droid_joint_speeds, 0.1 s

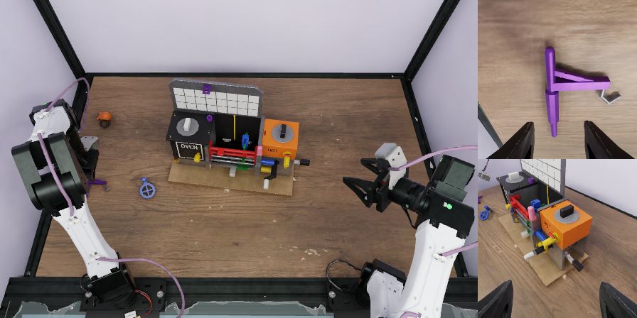R joints -29 46 50 -58 -62 -51, 215 -245 267, 66 65 -38, 71 -71 1, 61. L joints 23 120 90 -72 -5 25, 310 457 52, -21 1 -98, -2 -100 0, 36. Camera -178 25 979, 51 -1 -86, 0 -100 1

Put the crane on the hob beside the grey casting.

[0.00, 0.00, 0.00, 0.00, 0.00, 0.00, 0.36, 0.03, 0.06, -0.13, 0.15, 0.00, 0.01, 0.63]
